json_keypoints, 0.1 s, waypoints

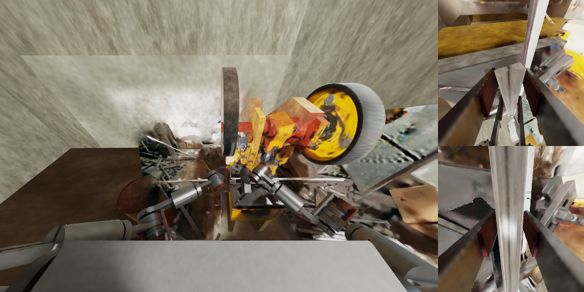R 550 -168 68, 46 5 -89, 89 1 46, 30. L 549 -85 69, 36 -42 -83, 92 1 39, 30. Base. Camera 58 0 886, 74 0 -68, 0 -100 0
{"right": {"points": [494.3, -173.7, 174.1, 527.6, -167.8, 56.2, 571.9, -167.2, 79.4]}, "left": {"points": [505.3, -34.3, 168.4, 571.7, -84.5, 78.4, 525.5, -85.1, 58.7]}, "base": [0.0, 0.0, 0.000]}

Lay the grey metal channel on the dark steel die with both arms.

{"right": {"points": [494.5, -175.9, 173.4, 534.4, -170.3, 59.0, 565.7, -169.8, 75.4]}, "left": {"points": [506.2, -36.0, 167.4, 565.4, -87.5, 74.9, 532.8, -87.4, 60.8]}, "base": [0.0, -0.1, 0.000]}
